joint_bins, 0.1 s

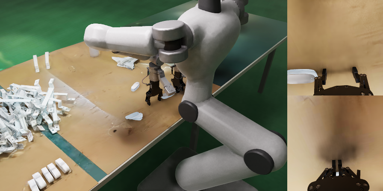R joints 82 40 -132 -119 -100 -51 19, 218 -153 10, 0 0 -100, -98 20 0, 5. L joints -80 10 124 -100 21 -3 -57, 250 8 14, 0 0 -100, 20 98 0, 62. Camera -499 892 876, 55 -59 -58, -73 -68 0

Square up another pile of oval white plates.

127 126 129 129 129 128 129 21 128 128 128 128 128 128 128 224
